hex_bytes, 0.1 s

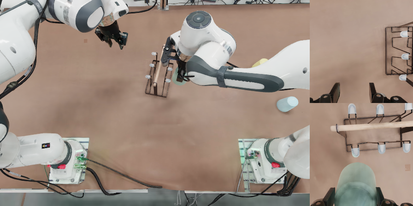R 103 783 391, -2 100 2, 27 -1 96, 61. L -197 730 505, 0 100 0, 97 0 -22, 46. Camera 1050, -3 95 30, 100 3 0

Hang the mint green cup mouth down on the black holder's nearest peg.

8348047FE7F88017F7BCD800800800800800800741
